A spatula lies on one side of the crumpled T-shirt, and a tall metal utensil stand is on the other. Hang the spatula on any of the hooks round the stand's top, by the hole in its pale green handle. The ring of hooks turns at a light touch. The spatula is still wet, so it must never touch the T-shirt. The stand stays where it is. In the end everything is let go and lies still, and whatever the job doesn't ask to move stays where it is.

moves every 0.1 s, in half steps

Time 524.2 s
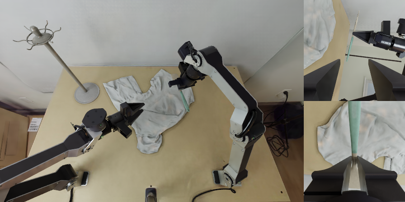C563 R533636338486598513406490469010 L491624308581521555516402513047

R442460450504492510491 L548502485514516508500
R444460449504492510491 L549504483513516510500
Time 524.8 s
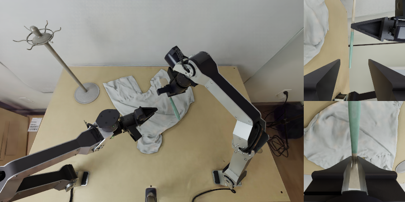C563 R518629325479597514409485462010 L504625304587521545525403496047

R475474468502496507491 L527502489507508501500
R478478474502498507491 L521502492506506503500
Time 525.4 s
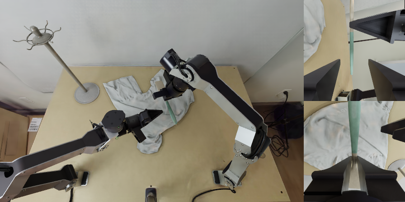C563 R514626320476596513410483460010 L508625302589520542527404490047

R487484482 L511500494504504501500
R488484483502498504491 L510500496
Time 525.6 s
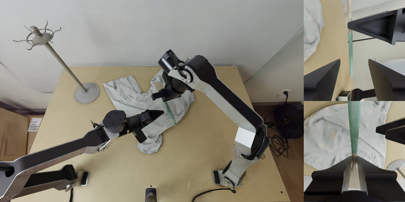C563 R513626319476596513410483460010 L509625302589520541527404488047

R493486487 L508502494501504501500
R496486493 L506500497
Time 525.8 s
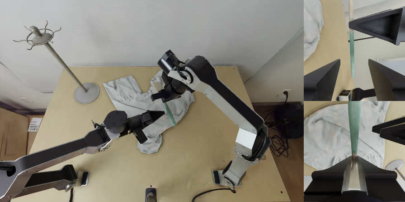C563 R512625318475596513410483459010 L510625301589520541527405488047

R497490494
R498490496
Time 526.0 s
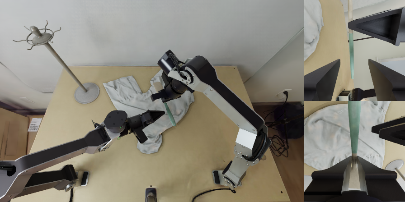C563 R512625318475596513410482460010 L510625301589520541527405487047

R498490496
R497490497
R497492497
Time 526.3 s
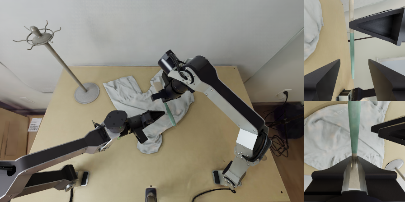C563 R512625318475596514410482460010 L510625301589520540527405487047

R497496497
R499496499
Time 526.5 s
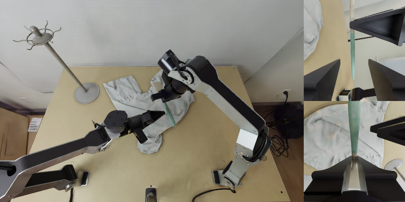C563 R512624317474596514410482459010 L510625301589520540527405487047

hold
hold
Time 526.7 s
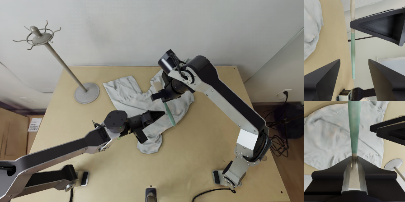C563 R512624317474596514410482459010 L510625301589520540527405487047

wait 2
L514504508
L524508515
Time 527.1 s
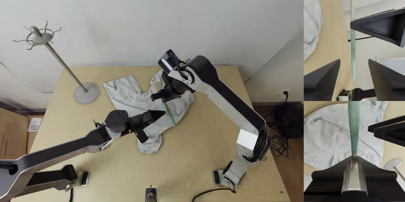C563 R512624317474596514411482459010 L512625302589520540527405487047

L529510516
L519508509
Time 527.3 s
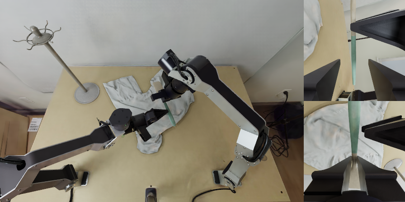C563 R512624317474596514411482459010 L514626303590520540527405487047

L516506507
L517504508
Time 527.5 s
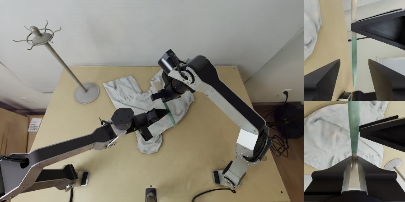C563 R512624317474596514411482459010 L515627304590520539527405487047

L516506510
L514506508
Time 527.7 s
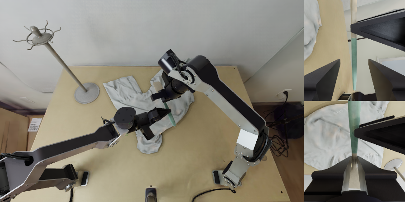C563 R512624317474596514411482459010 L517627305590520539527405487047

L514506508
L514504508
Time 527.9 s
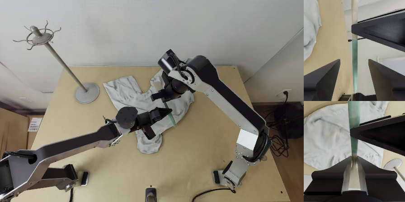C563 R512624317474596514411482459010 L518627305590520539527405487047

L512502508
L506502506
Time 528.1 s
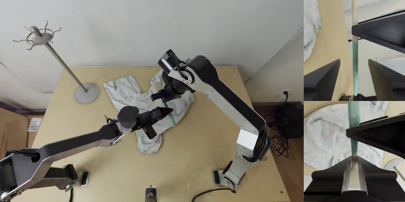C563 R512624317474596514411482459010 L519628306590520539527405487047

hold
L501500501499498499460
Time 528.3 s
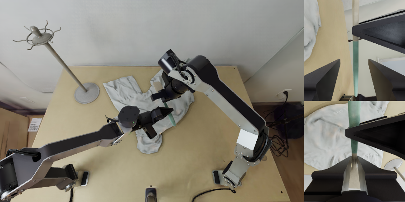C563 R512624317474596514411482459010 L519628306590520539527405487040

L500498500500498497460
L500498500501500499468
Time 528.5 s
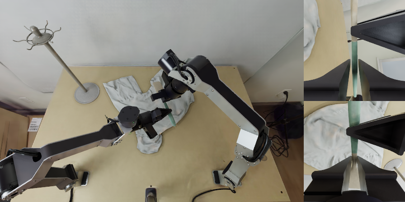C563 R512624317474596514411482459010 L519628306590520540527405487010

L500500500500500500488
L500500500499500499494
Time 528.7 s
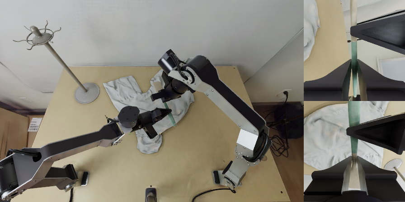C563 R512624317474596514410482459010 L520627306590519540527405486008

L500502500500500500494
L500502500500500500494
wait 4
R500500500500500500532
R500500500500500500533
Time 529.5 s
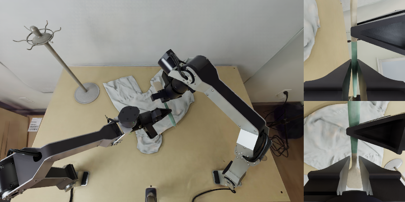C563 R512624317474596514410482459027 L520628306590519540527405487008

R500500500500500500524
R500500500500500500505
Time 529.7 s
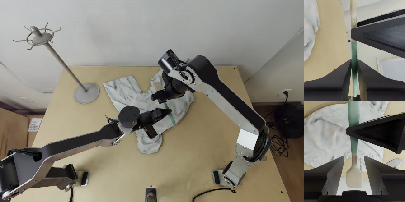C563 R512624317474596514410482459041 L520628306590520540527405487008

hold
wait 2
R513478501
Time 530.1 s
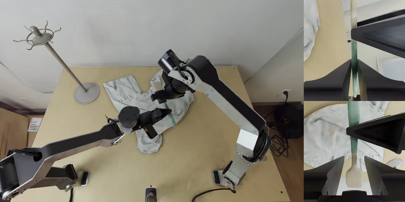C563 R512624317474596513410482459041 L520628306590520540527405487008

R524456501501504501500
R541460515506510503500 L472492492499498499494
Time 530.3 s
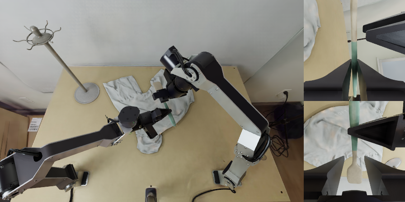C563 R514620317474595514410481461041 L519628306590520540527405487008

R559476531509516503500 L443486484498494496494
R547488526506514500500 L450484486498496496494
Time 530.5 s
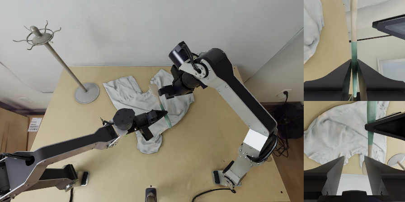C563 R519618319474595516408481464041 L515629305589520541527404489008

R540490522507512501500 L448474497500490489494
R543494522508512500500 L435472507500482483494
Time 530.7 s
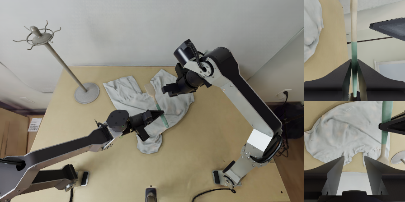C563 R522617321474595518407481468041 L511627304589518543524404490008

R543494522508512500500 L435476510501482484494
R546492522508514500500 L434476511500480483494
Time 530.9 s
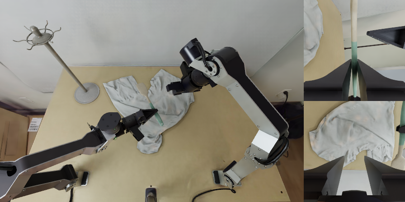C563 R527617323475594522406482472041 L503624305586512550518402492008

R546494522508514500500 L428472514498478479494
R540494519506512500500 L441476510500482483494
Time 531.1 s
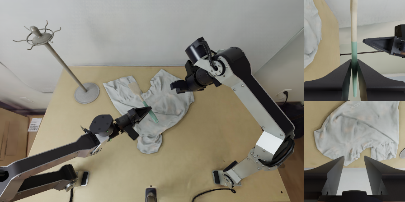C563 R531617325476594524405482476041 L497622307583507556512401494008

R539494515506512500500 L441476510501480484494
R541496515507512498500 L432474513500478480494
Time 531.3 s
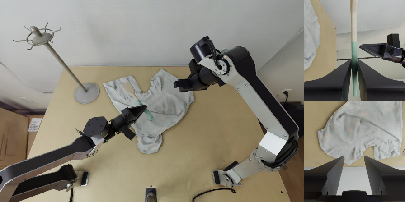C563 R534617326477594525404482478041 L493621308580504560509401495008

R537496513507510498500 L439478511500482483494
R534496513506510500500 L439478511500482483494
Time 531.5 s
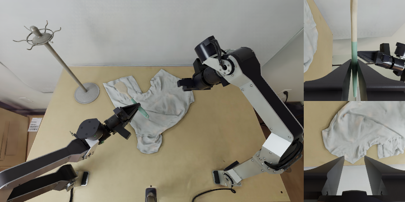C563 R538617327478594528403483482041 L486618309575499566502400496008

R536496512506510500500 L434474511500478480494
R531498511507510498500 L441476510501480484494
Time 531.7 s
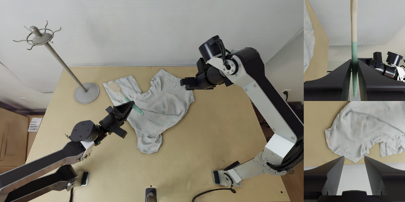C563 R541617328479593530403483485041 L480616311570495572496400497008

R530496509507508498500 L441476507500482483494
R531496508506508500500 L431474511500478480494
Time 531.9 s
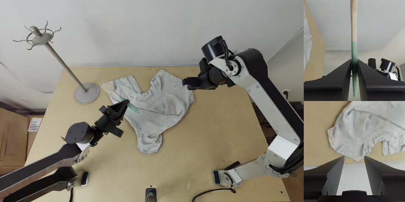C563 R543617328480593531402483487041 L474615312564492576490401498008

R530496509506508500500 L439476508502480483494
R526498508506508500500 L441476507501480482494
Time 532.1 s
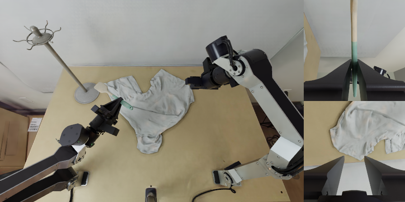C563 R546616329481593533402483489041 L468613313558488580484401496008

R527498506506508500500 L434476509500478480494
R526498505504508498500 L441478507500482483494
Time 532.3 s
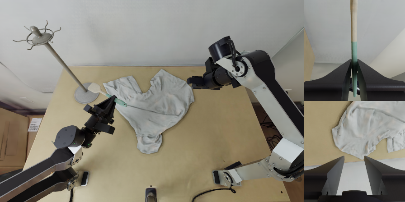C563 R548617329481592534402483492041 L462610314552484584478403495008

R524496507506506497500 L439478506500482483494
R524498507506506497500 L431476509498478482494
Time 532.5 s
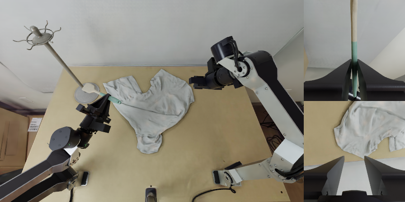C563 R549616329482592535402484493041 L458608315547482586473404494008

R521498507504506498500 L439480506498480484494
R521498507504506498500 L439476503501480484494
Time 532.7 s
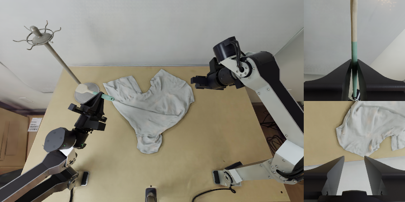C563 R552617330483592536401484495041 L451606316538480590467406493008

R521498507506506500500 L431476506498478482494
R520498505504506498500 L439480506498482484494
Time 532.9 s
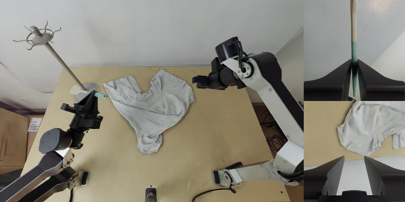C563 R553617330484592537401484496041 L444605316530479593462408492008

R517498502504504498500 L439478503501482484494
R516498504504504498500 L431474503500478480494
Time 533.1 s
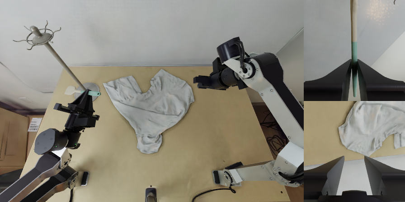C563 R554617330484591537401484497041 L439603317523478595457410490008

R514498505 L439476503498480484494
R513498504 L441472501501480484494
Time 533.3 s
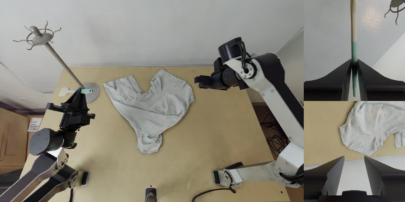C563 R555617330485591538401484498041 L433601317515478596453413488008

R513498504504504498500 L431472503501478482494
R513498504 L439476503501482484494
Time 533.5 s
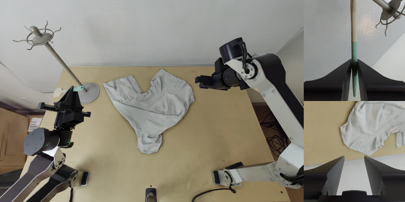C563 R556617330485591538401484499041 L428600318509478597449415485008

R513498504 L439474503498480484494
R513498504503504500500 L432474504498478482494
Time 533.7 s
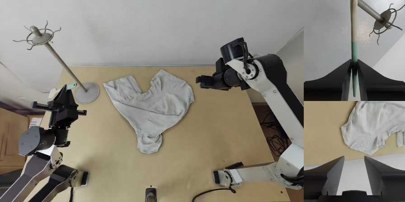C563 R557617330485591539401484500041 L421598319500479598445419482008

R510498504 L441474501501480484494
R510498504 L439476503500480486494
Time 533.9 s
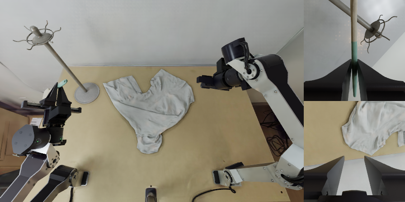C563 R558617330486591539401484501041 L415596319492479597442422478008

R510498504504504498500 L432476504498478482494
R510498504 L441476504498480484494
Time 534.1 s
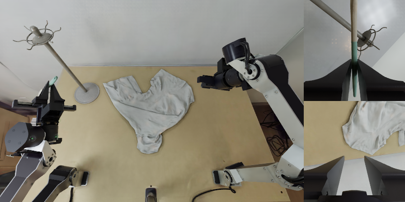C563 R558617330486591539401484501041 L408593319484479596438426474008

R509498503 L442476508498480484494
R510498504 L432478513497478480494
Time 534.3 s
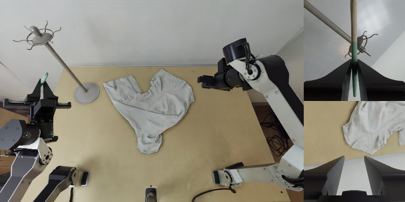C563 R559617330486591540401484502041 L403591320476481595435430470008

R510498504 L441482513497480486494
R509498505 L442482517497480486494
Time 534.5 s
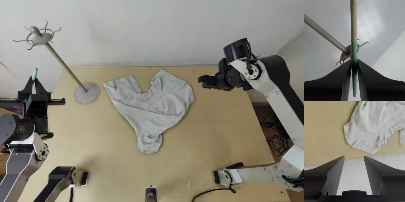C563 R559617330487591540401484502041 L397589321469483593434433466008

R507498504503502500500 L435482521495478482494
R507498504 L442482520495482485494
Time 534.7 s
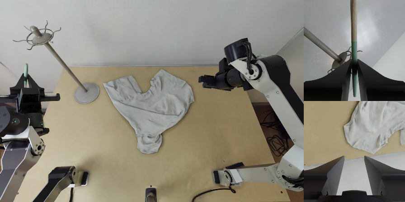C563 R560617331487591540401484503041 L391587323461486591432437462008

R509498503503502497500 L445482525497482486494
R509498503 L440482531497478483494
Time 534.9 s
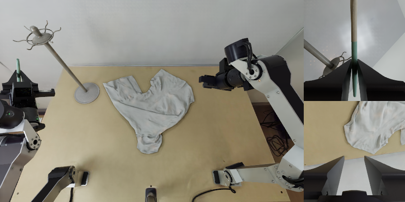C563 R560617331487591540401485503041 L386585325455489589431441458008

R507498504503502500500 L446486531495480485494
R507498504 L451488534495484485494
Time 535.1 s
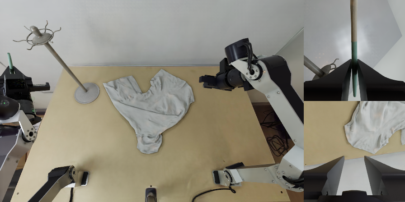C563 R560617331487591540401485503041 L382584327450491586431443454008

R507498504 L457488534497484486494
R506498503 L460490531497486489494
